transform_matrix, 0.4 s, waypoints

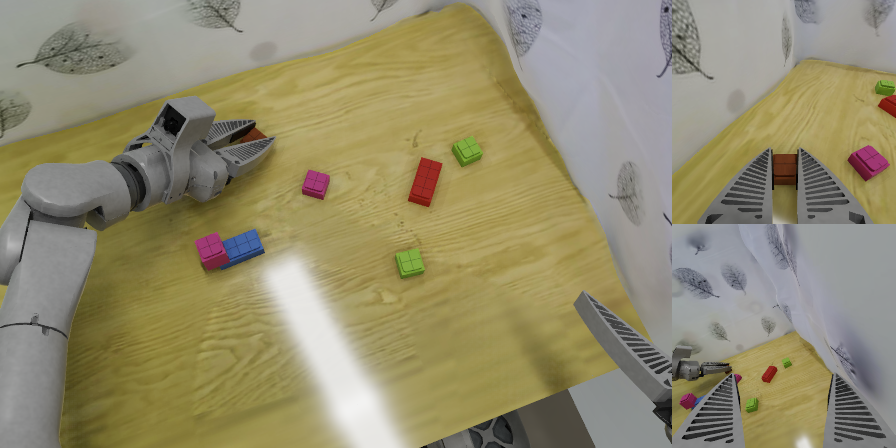R 291 -253 220, 92 1 -39, -13 -94 -32, 119. L 692 52 25, 41 -67 -62, -85 -52 0, 31. Camera 234 78 831, 34 -11 -93, -30 -95 0
right matrix: 0.370 -0.128 0.920 0.291 -0.347 -0.938 0.009 -0.253 0.862 -0.322 -0.392 0.220; gripper: 0.119
left matrix: 0.320 -0.854 0.410 0.692 -0.525 -0.520 -0.674 0.052 0.789 0.000 -0.615 0.025; gripper: 0.031

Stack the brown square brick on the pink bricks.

left matrix: 0.343 -0.830 0.440 0.686 -0.510 -0.558 -0.655 0.058 0.789 0.000 -0.614 0.055; gripper: 0.000
